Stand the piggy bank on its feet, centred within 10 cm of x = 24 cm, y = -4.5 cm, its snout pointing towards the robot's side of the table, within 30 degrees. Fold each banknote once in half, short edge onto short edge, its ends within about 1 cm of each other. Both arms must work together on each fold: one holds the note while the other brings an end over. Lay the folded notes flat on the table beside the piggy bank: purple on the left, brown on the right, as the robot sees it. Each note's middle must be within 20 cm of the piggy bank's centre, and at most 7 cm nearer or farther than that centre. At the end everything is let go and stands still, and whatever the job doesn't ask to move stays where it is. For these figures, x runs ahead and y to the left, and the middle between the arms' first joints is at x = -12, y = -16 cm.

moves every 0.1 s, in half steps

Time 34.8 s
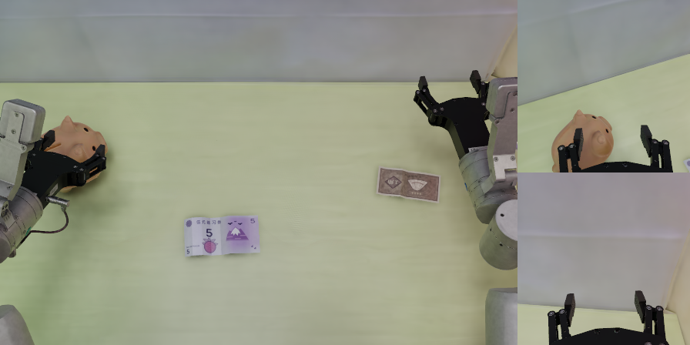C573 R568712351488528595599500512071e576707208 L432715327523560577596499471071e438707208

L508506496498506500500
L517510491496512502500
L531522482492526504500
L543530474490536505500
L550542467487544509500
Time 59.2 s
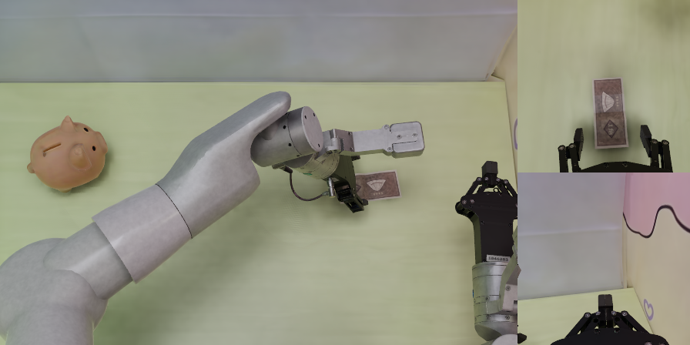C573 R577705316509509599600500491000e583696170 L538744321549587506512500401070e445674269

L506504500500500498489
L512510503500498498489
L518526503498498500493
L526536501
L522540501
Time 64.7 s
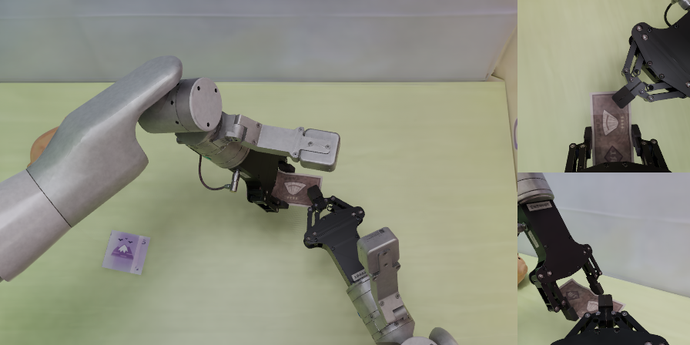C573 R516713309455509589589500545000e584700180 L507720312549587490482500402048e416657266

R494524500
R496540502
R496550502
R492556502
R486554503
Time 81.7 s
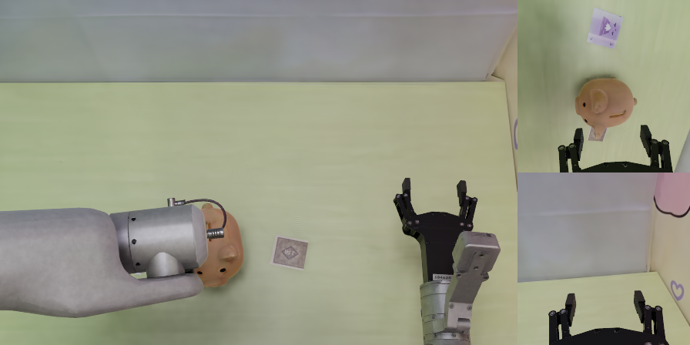C573 R559713311505514599600501495070e584695170 L471711289498598518488482598070e413603257

L460466508
L474476507
L488490501
L496496502
hold
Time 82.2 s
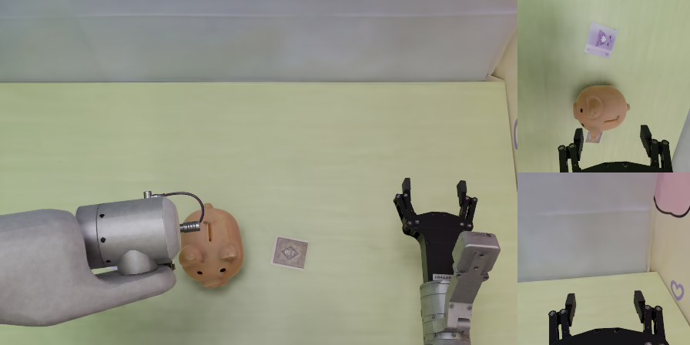C573 R559713311505514599600501495070e584695170 L466707290498598518488482598070e408600251

hold
hold
hold
hold
hold
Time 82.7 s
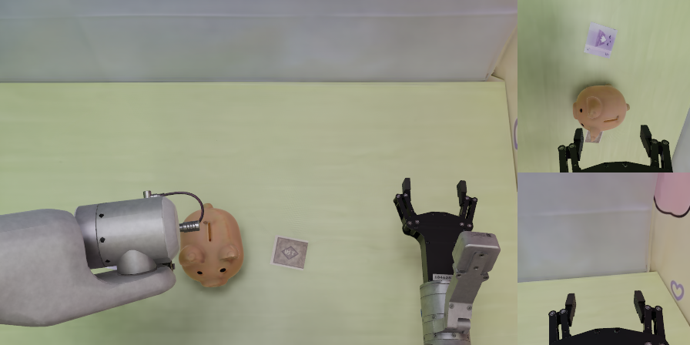C573 R559713311505514599600501495070e584695170 L466707290498598518488482597070e408600251

hold
hold
hold
hold
hold
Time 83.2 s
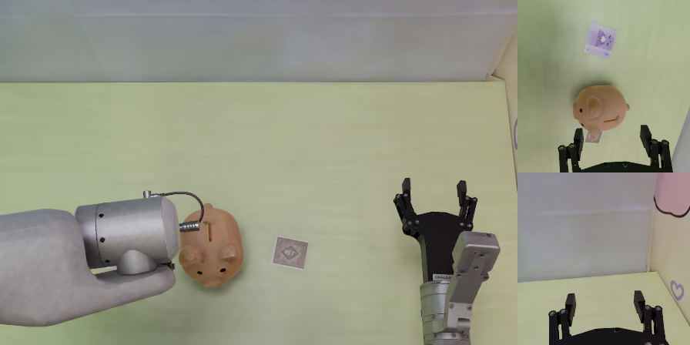C573 R559713311505514599600501495070e584695170 L466707290498598518488482597070e408600251

done
